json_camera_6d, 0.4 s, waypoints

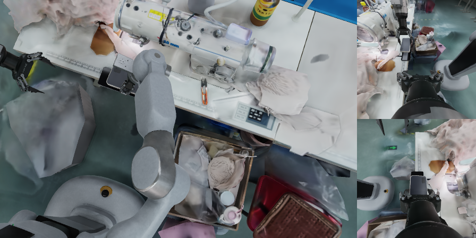R -196 -144 1184, -38 0 92, 34 -93 14, 77. L -447 -135 1111, 56 32 76, -34 93 -14, 96. Camera 1211, 0 -15 -99
{"right": {"position": [-0.196, -0.144, 1.184], "rotation": [-0.860, -0.364, -0.357, 0.337, -0.931, 0.139], "gripper": 0.077}, "left": {"position": [-0.447, -0.135, 1.111], "rotation": [0.755, 0.176, -0.632, -0.336, 0.931, -0.142], "gripper": 0.096}}

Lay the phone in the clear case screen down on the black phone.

{"right": {"position": [-0.237, -0.153, 1.202], "rotation": [-0.860, -0.360, -0.363, 0.329, -0.933, 0.144], "gripper": 0.037}, "left": {"position": [-0.447, -0.135, 1.111], "rotation": [0.755, 0.176, -0.632, -0.336, 0.931, -0.142], "gripper": 0.097}}
